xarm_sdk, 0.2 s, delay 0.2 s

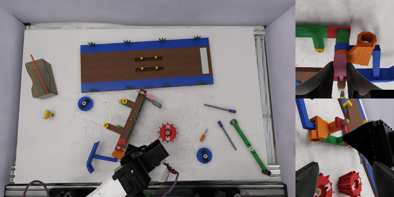R 69 32 190, 76 62 -19, 46 -32 82, 69. L 203 48 131, -1 -4 -100, -94 34 -1, 14. Camera 310 -6 841, 13 -1 -99, 0 -100 1
right.set_servo_cartesian([68.9, 32.4, 189.8, 102.8, -32.3, 122.0])
right.set_gripper_position(685)
left.set_servo_cartesian([202.6, 47.6, 131.0, -179.6, -2.1, -110.1])
left.set_gripper_position(134)

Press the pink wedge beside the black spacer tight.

right.set_servo_cartesian([68.8, 32.5, 189.7, 102.9, -32.4, 122.1])
right.set_gripper_position(696)
left.set_servo_cartesian([204.3, 49.9, 131.0, -179.3, -2.2, -109.9])
left.set_gripper_position(0)
